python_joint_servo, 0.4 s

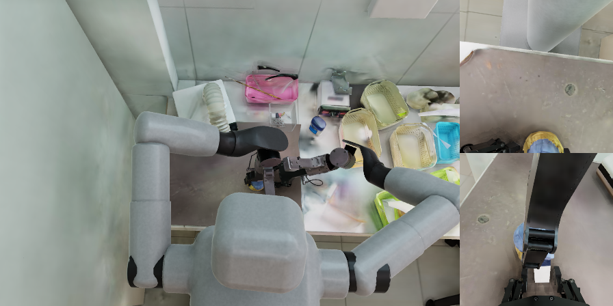R joints 78 56 -119 -96 45 -17 36, 322 -82 23, -8 81 -58, 98 16 9, 36. L joints -102 3 120 -94 -17 1 -63, 296 -35 53, -9 4 -100, -15 99 6, 56. Camera -31 46 1202, 35 1 -94, 2 -100 -1
right.servo_j([1.354, 0.979, -2.079, -1.672, 0.782, -0.288, 0.631])
right.gripper.move(0.036)
left.servo_j([-1.782, 0.058, 2.094, -1.640, -0.304, 0.023, -1.105])
left.gripper.move(0.056)

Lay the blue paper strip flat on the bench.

right.gripper.move(0.015)
left.servo_j([-1.812, 0.071, 2.074, -1.657, -0.326, 0.022, -1.125])
left.gripper.move(0.015)
